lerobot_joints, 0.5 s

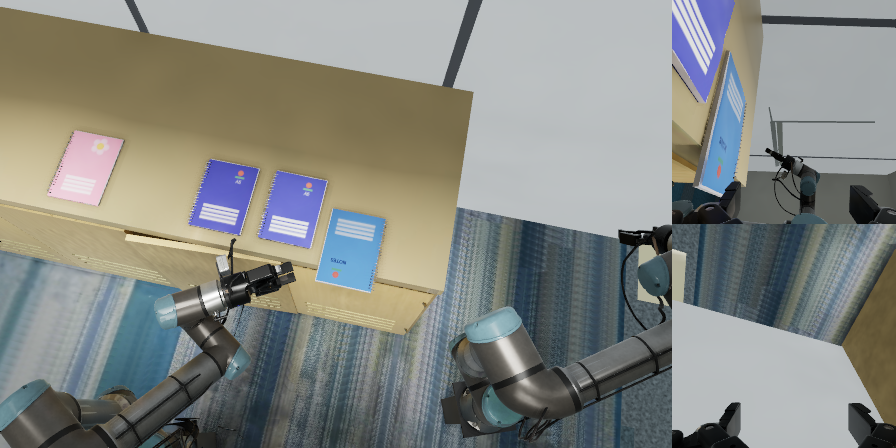R joints 15 -97 91 -92 -63 -70, 369 -861 405, 48 0 -88, 4 100 2, 88. L joints 37 -93 120 -206 -116 90, 357 30 506, 19 -98 -1, 0 -1 100, 88. Camera 6 -21 1753, 34 -5 -94, -14 -99 0
{"right_j1.pos": 15.1, "right_j2.pos": -97.1, "right_j3.pos": 91.1, "right_j4.pos": -92.1, "right_j5.pos": -62.5, "right_j6.pos": -70.3, "right_grip.pos": 100, "left_j1.pos": 37.2, "left_j2.pos": -92.7, "left_j3.pos": 119.7, "left_j4.pos": -206.2, "left_j5.pos": -116.2, "left_j6.pos": 90.5, "left_grip.pos": 100}

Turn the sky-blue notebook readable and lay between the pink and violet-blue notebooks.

{"right_j1.pos": 15.1, "right_j2.pos": -97.1, "right_j3.pos": 91.1, "right_j4.pos": -92.1, "right_j5.pos": -62.5, "right_j6.pos": -70.3, "right_grip.pos": 100, "left_j1.pos": 36.5, "left_j2.pos": -92.7, "left_j3.pos": 120.0, "left_j4.pos": -207.2, "left_j5.pos": -116.6, "left_j6.pos": 90.4, "left_grip.pos": 100}
